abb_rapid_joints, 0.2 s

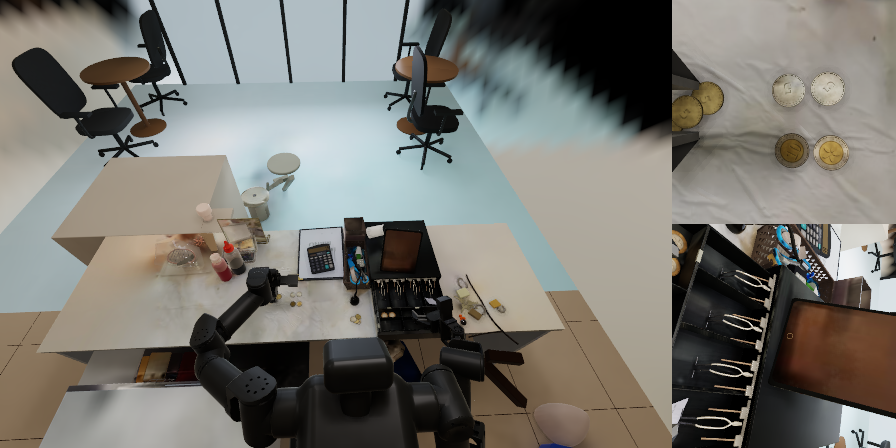R joints 21 -12 -27 -153 -1 70 41, 366 -321 162, 81 23 -55, 28 -96 1, 107. L joints -56 49 -68 -85 -17 34 -77, 495 311 22, 0 0 -100, -100 -2 0, 32. Camera -89 47 1243, 64 -2 -77, -4 -100 0
T_ROB_R: MoveAbsJ [21.2,-12.3,-27.1,-152.6,-1.0,69.7,40.9], vmax, fine, tool0;
T_ROB_R: g_MoveTo 106.6;
T_ROB_L: MoveAbsJ [-56.0,49.4,-68.4,-85.3,-16.6,33.8,-77.1], vmax, fine, tool0;
T_ROB_L: g_MoveTo 31.9;

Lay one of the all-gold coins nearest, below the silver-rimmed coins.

T_ROB_L: MoveAbsJ [-55.5,48.8,-68.6,-84.3,-16.6,33.4,-76.5], vmax, fine, tool0;
T_ROB_L: g_MoveTo 31.1;
